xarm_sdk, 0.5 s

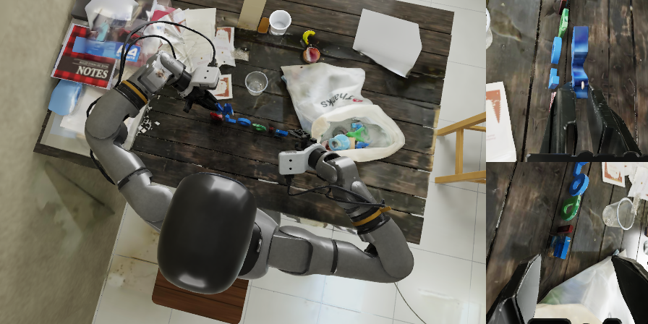R 241 -104 138, 39 54 -75, 77 25 58, 56. L 291 113 126, -11 -68 -73, -97 -9 23, 9. Camera 60 -26 800, 15 4 -99, 26 -97 0
right.set_servo_cartesian([240.6, -104.5, 138.5, 142.2, -18.8, 122.0])
right.set_gripper_position(583)
left.set_servo_cartesian([291.5, 112.6, 126.0, 162.6, -40.5, -73.1])
left.set_gripper_position(94)

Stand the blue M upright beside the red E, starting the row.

right.set_servo_cartesian([222.1, -144.9, 129.8, 157.6, -35.5, 104.1])
right.set_gripper_position(597)
left.set_servo_cartesian([296.2, 184.5, 102.5, 177.3, -31.6, -87.0])
left.set_gripper_position(0)
